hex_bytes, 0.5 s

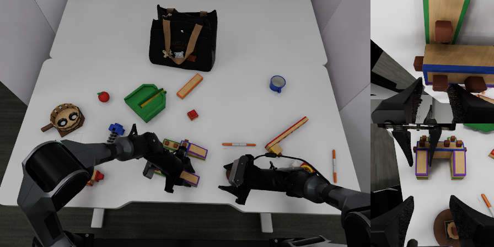R 126 774 199, -67 71 22, 30 -1 95, 59. L 12 806 207, 55 81 -19, 30 2 95, 40. Camera 848, 0 90 45, 100 0 0

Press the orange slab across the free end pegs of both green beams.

80080080080080080069777B8804B77A28028C899A
